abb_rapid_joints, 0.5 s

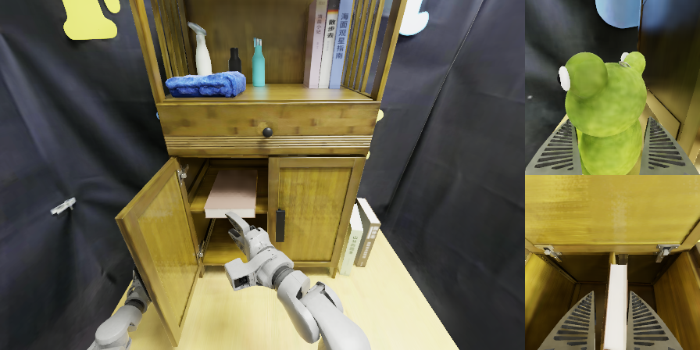R joints -65 -11 -31 -120 -88 2 18, 539 121 372, 82 57 -11, 9 6 99, 55. L joints 47 25 12 -45 -31 -28 -11, 641 410 103, 97 0 -26, 0 -100 0, 119. Base. Camera 52 23 822, 87 0 -50, 0 -100 -1
T_ROB_R: MoveAbsJ [-64.6,-11.0,-30.6,-119.9,-87.9,2.1,18.0], vmax, fine, tool0;
T_ROB_R: g_MoveTo 54.7;
T_ROB_L: MoveAbsJ [47.2,24.8,11.6,-44.9,-30.6,-27.5,-10.9], vmax, fine, tool0;
T_ROB_L: g_MoveTo 119.0;
Set_base [0.0,0.0,0.0];

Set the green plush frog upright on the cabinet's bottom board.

T_ROB_R: g_MoveTo 0.0;
T_ROB_L: MoveAbsJ [47.6,25.1,11.6,-45.7,-30.6,-27.2,-10.8], vmax, fine, tool0;
T_ROB_L: g_MoveTo 42.9;
